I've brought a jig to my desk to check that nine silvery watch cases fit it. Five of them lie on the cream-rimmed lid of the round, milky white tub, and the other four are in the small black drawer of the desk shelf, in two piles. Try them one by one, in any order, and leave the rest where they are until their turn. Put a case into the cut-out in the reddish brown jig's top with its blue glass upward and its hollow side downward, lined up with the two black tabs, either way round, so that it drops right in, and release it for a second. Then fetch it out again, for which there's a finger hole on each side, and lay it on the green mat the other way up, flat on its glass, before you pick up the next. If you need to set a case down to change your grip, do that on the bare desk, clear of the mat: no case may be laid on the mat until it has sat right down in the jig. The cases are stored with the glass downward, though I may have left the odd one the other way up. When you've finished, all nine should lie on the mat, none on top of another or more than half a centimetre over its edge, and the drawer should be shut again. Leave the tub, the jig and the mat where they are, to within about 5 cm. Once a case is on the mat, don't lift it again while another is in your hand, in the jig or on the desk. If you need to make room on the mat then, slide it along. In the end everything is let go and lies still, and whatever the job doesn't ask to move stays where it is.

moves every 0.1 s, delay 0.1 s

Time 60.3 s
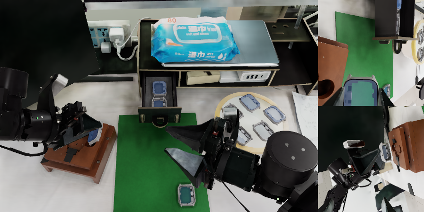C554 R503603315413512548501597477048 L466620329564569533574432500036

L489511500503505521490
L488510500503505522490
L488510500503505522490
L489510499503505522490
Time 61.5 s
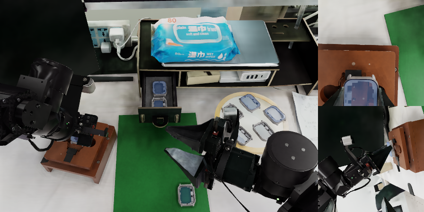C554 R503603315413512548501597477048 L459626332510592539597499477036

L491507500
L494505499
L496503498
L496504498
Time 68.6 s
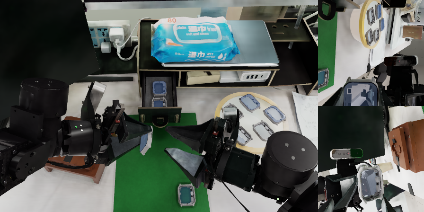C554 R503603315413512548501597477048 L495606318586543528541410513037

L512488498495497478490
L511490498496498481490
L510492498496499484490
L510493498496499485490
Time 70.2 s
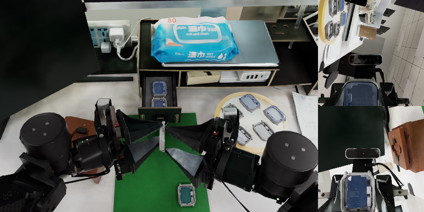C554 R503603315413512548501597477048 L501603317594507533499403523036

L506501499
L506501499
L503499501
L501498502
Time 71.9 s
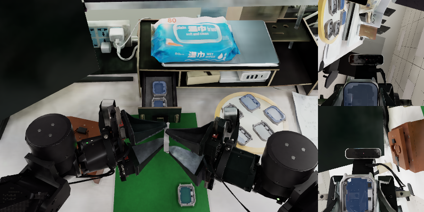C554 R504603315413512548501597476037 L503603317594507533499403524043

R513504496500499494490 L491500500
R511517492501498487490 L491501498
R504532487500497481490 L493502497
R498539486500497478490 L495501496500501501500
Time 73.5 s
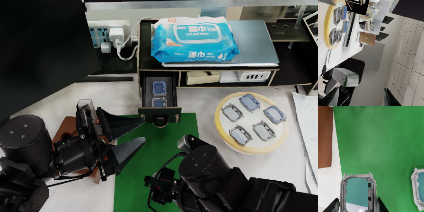C554 R500635304448576539580559491036 L493602318592508539499403524048

R507517498501497476490 L495502496
R507515498501497476490 L495500497
R507514498501497476490 L494499497501500500500
R508513498501498476490 L495500496
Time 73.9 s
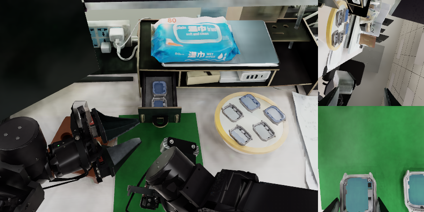C554 R500639303468586540593536497036 L491603317591509541499403524048

R510513498500498476490 L495501497
R510512498501498476490 L495501497500500500500
R510512498501498476490 L495501496
R510511499501499484490 L495501496
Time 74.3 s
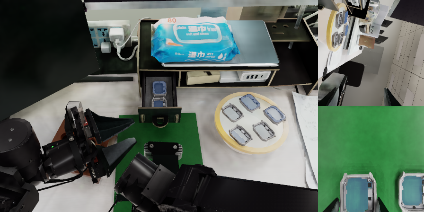C554 R500643303490591541599510502036 L489602317590508542498403523048

R510511499500500491490 L495501497500500501500
R508510500500500496490 L498501497
R507511500500501497490 L499502497
R506508501 L500503498
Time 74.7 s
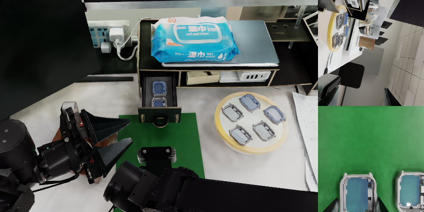C554 R501646303497591541600502504036 L487602317590509543498403523048

R505505501 L500502497
R506503500 L501502497
R506503500501501497490 L501502497
R506503500 L501501498
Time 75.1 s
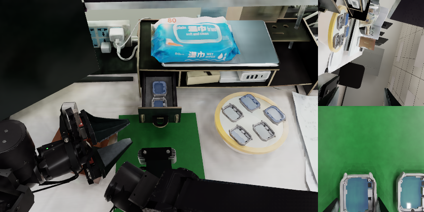C554 R501646303497591541600502504036 L487602317590509543499403523048

R506503500
R505503500
R504502500
R502501500500500499514
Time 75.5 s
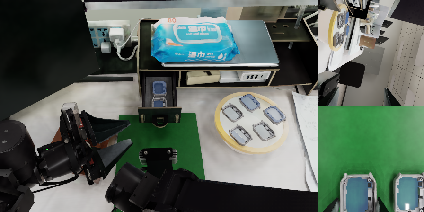C554 R502647303499591542600500503036 L487602316590509542499403523048

R501501500500500500507
hold
hold
hold
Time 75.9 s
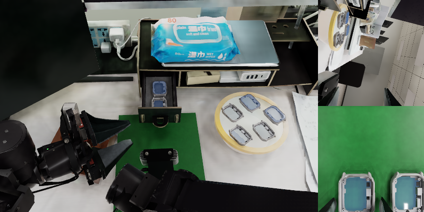C554 R503647303500591542600499503043 L487602316590509542499403523048

hold
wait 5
R500489500 L489500500
R500478500 L479500499
R500466505 L478499499
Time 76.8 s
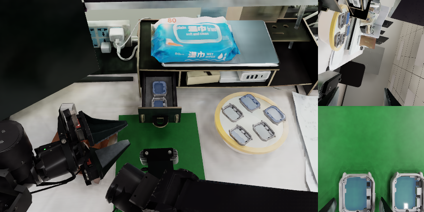C554 R503646303500591542600499503043 L485603316590509542499403523048

R500462509 L482499498
R502467509 L486500499
R503471513 L487501499
R502472519 L488501499
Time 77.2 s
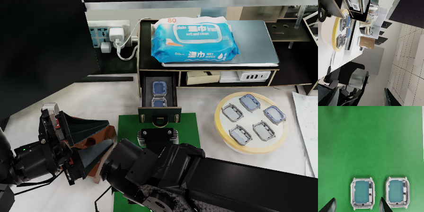C554 R502633307499590543600500502043 L478602316590509543499403523048

R502473521 L490500499
R502481524 L491500498
R501485527497499498500 L491500498
R501487529 L492500499
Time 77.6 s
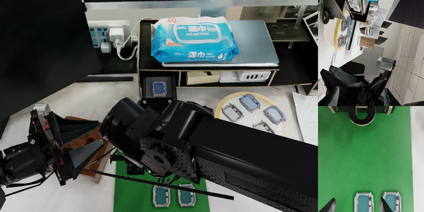C554 R502623317499590543600500502043 L474602316590509543499403523048

R502490530 L492500499
R501493531 L492500499
R500495531 L492500499
R500497531 L492500499
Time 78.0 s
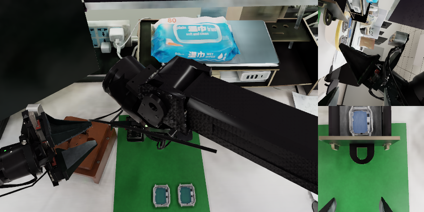C554 R502619331500591542600500501043 L471602316590509543499403523048

R500499533 L492499499
R501501532 L492499500
R501504530 L492499500
R500505526 L493499500
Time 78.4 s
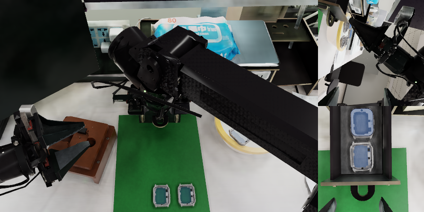C554 R501619345500591542600499501043 L467602316590509543499403523048

R500506521 L494499500
R500505517 L496499500
R499503510 L497499500
R500505506 L498499500
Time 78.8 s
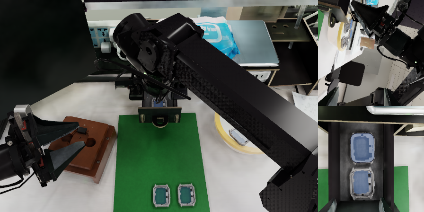C554 R501621354500591542600499502043 L465603316590509542499403523048

R500506505
R499506505
R499506504
R499505504
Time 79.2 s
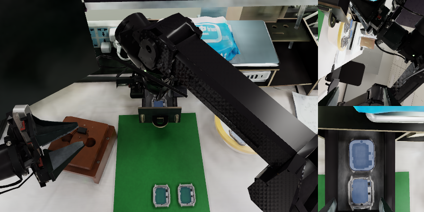C554 R501623356500591541600499502043 L465603315590509542499403523048

R499505504
R499506504
R499504502
hold
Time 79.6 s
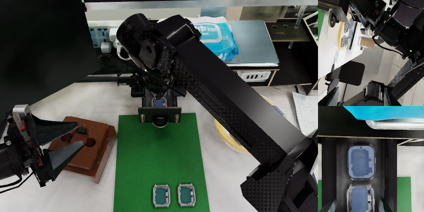C554 R501625359500591541600499502043 L465602316590509542499403523048

hold
R498499499
hold
R499500498
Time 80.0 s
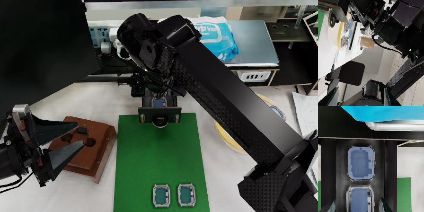C554 R501625359500591541600499502043 L465602316590509542499403523048

hold
hold
hold
hold
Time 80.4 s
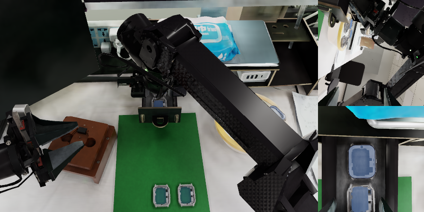C554 R501625358499591540600499503043 L465602316590509542499403523048

R500507500498499500500
R499513500497498500500
R500514499496498500500
R500511500497498500500
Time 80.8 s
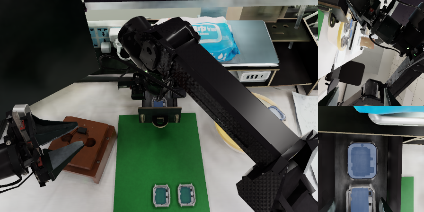C554 R501628358499593538600499504043 L465602316590509542499403523048

R499508500
R499506500
R499504501
R498498502
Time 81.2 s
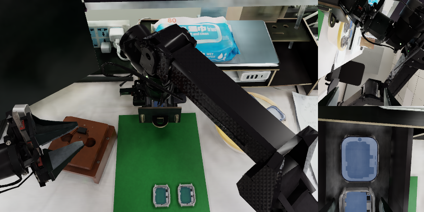C554 R502633357500594534600498505043 L465602316590509542499403523048

R497497503502500502500
R498499502
R499501501
hold
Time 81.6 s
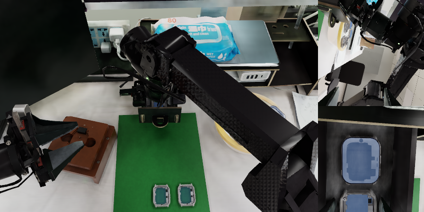C554 R501634358499594535600499505043 L465602316590509542499403523048

hold
hold
hold
R499499501501500501486
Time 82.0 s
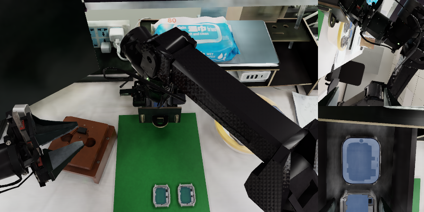C554 R501634358499594535600499505043 L465602316590509542499403523048

R499499501501500501486
R501500500500500500492
R502499500500500499492
R501499500500500499492
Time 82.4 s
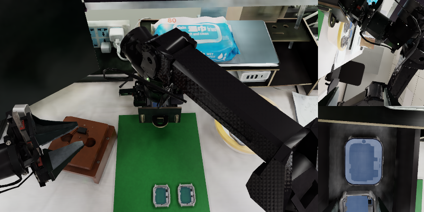C554 R501634358498593536600500506037 L465602316590509542499403523048

R500488500502500500490 L510500500
R499478500504500500490 L520500500
R499467502507500500490 L526500501
R500460504509500500490 L526501502
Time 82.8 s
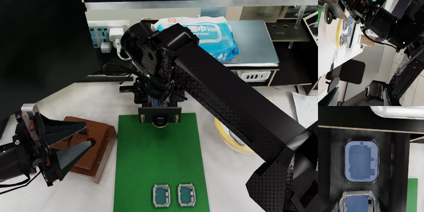C554 R501630358498593538600500505037 L470602315591509541499403522048

R501469496504501508490 L526502502
R503479488499501516490 L525502503
R499484487499502523490 L525502503
R498482489500503525490 L525501503
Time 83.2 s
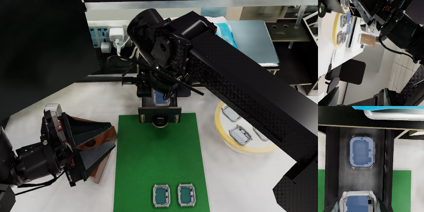C554 R503621355489592539599510505037 L481602315591509540500403523048

R497484487500502525490 L523499504
R497485486499501525490 L520499504
R497485486499501526490 L517499504
R498485486499502526490 L514500503
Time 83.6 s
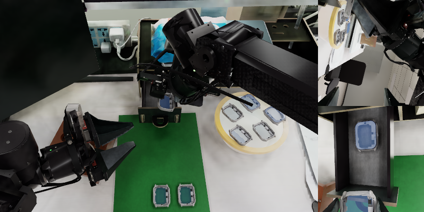C554 R505617348465587536593537500037 L490602315591510541500403523048

R498485485498502525490 L512500503
R497484485498501525490 L511500503
R498484484498501526490 L510499503
R498485484499501526490 L509499502
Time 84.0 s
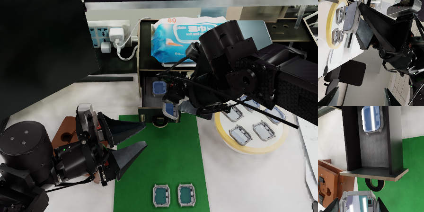C554 R507615342443575533578562493037 L495603316591510541500403523048

R497484484499501525490 L508499503
R497483484499501525490 L508499503
R498483484499501525490 L508499503
R499484484499500525490 L508499502
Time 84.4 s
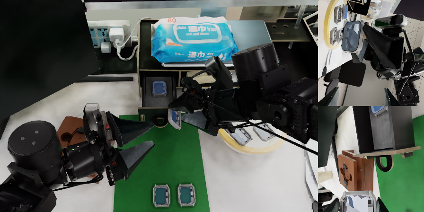C554 R508612334425558532557581486037 L498603316591510541500403523048

R498483483499500526490 L507500503
R497483482499500526490 L507500503
R495484490500499517490 L504499503
R493484492500499515490 L504499502
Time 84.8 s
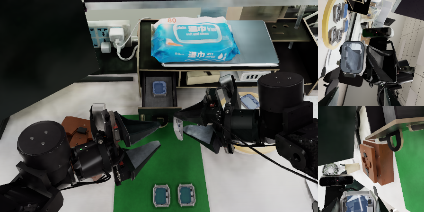C554 R509610328413537533532593480037 L501603316591510541500403523048

R493487489500500515490 L505499502
R493489488500500515490 L505500502
R494488492501499511490 L503499503
R493488495501499510490 L501499503
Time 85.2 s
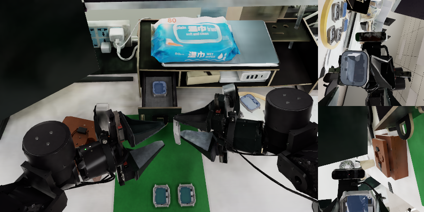C554 R508608325409524534517596477037 L502603316591510541500403523048

R491491496501499509490 L500499502
R490494496500499510490
R491494497500499510490
R492494497500500509490
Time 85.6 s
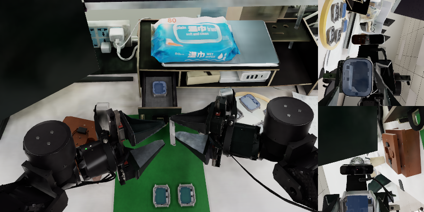C554 R506606323407515534507597476037 L502602316590510542500403523048

R494494498501500506490
R497495499501499503490
R498496500
R498497500
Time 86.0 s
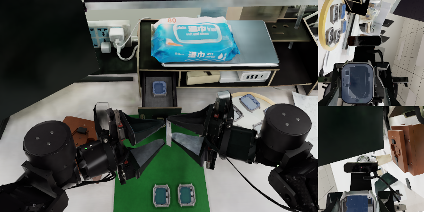C554 R504605323407510534501597475037 L502602317590509542499403523048

R498497500
R498497499
R499497499
R499498500
hold
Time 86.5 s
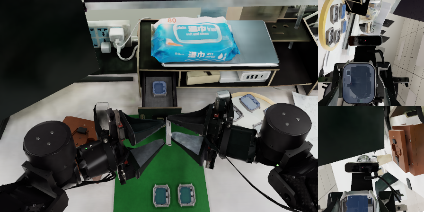C554 R504605323406509534501597476037 L502602317590509542499403523048

hold
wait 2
R497499499
R494498498
R494498499
